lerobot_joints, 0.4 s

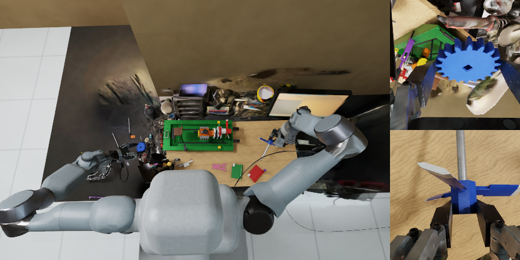R joints -122 -43 23 85 -23 37 4, 352 -475 251, -6 17 -98, 42 90 13, 26. L joints -11 0 95 -98 110 11 -34, 326 297 266, 37 -70 -61, 71 64 -30, 67. Camera 60 -28 1460, 29 0 -96, -3 -100 -1
{"right_j1.pos": -122.1, "right_j2.pos": -42.5, "right_j3.pos": 22.7, "right_j4.pos": 84.8, "right_j5.pos": -23.5, "right_j6.pos": 36.8, "right_j7.pos": 3.6, "right_grip.pos": 25, "left_j1.pos": -10.7, "left_j2.pos": -0.2, "left_j3.pos": 95.5, "left_j4.pos": -98.5, "left_j5.pos": 110.4, "left_j6.pos": 10.6, "left_j7.pos": -34.0, "left_grip.pos": 66}

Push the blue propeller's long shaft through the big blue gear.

{"right_j1.pos": -122.2, "right_j2.pos": -42.0, "right_j3.pos": 20.7, "right_j4.pos": 83.4, "right_j5.pos": -8.4, "right_j6.pos": 38.8, "right_j7.pos": 4.3, "right_grip.pos": 12, "left_j1.pos": -14.5, "left_j2.pos": -6.6, "left_j3.pos": 91.4, "left_j4.pos": -107.3, "left_j5.pos": 90.9, "left_j6.pos": -6.4, "left_j7.pos": -27.8, "left_grip.pos": 53}
